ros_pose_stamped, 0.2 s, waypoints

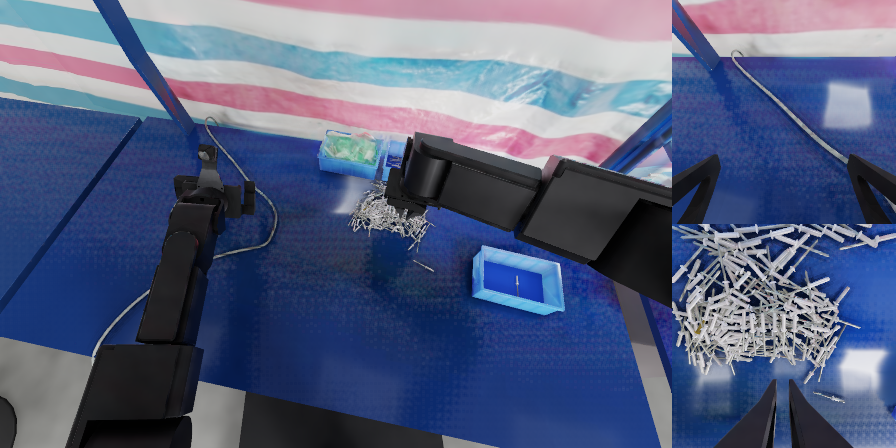R 546 -124 66, -2 1 -100, -26 -96 -1, 9. L 616 252 77, 85 5 -52, -1 -99 -13, 99. Base. Camera 221 23 584, 50 -1 -86, -1 -100 1
right_pose: {position: {x: 0.5464, y: -0.1244, z: 0.0663}, orientation: {x: -0.991, y: 0.133, z: 0.013, w: 0.006}}
right_gripper: {position: 0.0095}
left_pose: {position: {x: 0.6157, y: 0.2524, z: 0.0766}, orientation: {x: -0.870, y: 0.037, z: -0.488, w: 0.051}}
left_gripper: {position: 0.0991}
base: {forward: 0.0000, left: 0.0000, turn_left: 0.000}

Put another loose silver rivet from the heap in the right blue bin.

right_pose: {position: {x: 0.5547, y: -0.1198, z: 0.0590}, orientation: {x: -0.991, y: 0.133, z: 0.013, w: 0.006}}
right_gripper: {position: 0.0087}
left_pose: {position: {x: 0.6157, y: 0.2524, z: 0.0767}, orientation: {x: -0.870, y: 0.037, z: -0.489, w: 0.051}}
base: {forward: 0.0000, left: 0.0000, turn_left: 0.001}
